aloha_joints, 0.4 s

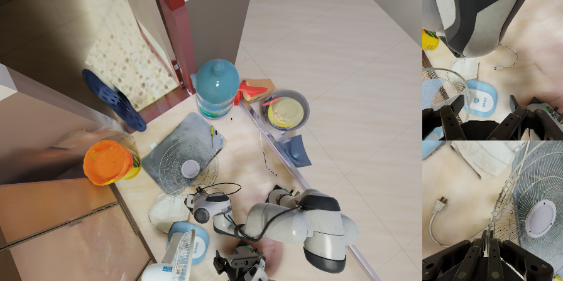R joints 7 11 23 -131 -20 141 -28, 468 26 136, 10 -10 -99, 95 -29 12, 9. L joints -41 -77 6 -162 18 99 20, 241 143 387, 32 1 -95, -81 -51 -28, 87. Camera 528 -131 1191, 10 -14 -99, -81 -59 0
[-0.709, -1.346, 0.096, -2.835, 0.320, 1.727, 0.341, 1.00, 0.127, 0.192, 0.409, -2.292, -0.343, 2.465, -0.481, 0.10]

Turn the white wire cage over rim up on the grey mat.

[-0.709, -1.346, 0.096, -2.835, 0.320, 1.727, 0.341, 0.99, 0.163, 0.193, 0.295, -2.447, -0.767, 2.770, -0.344, 0.00]
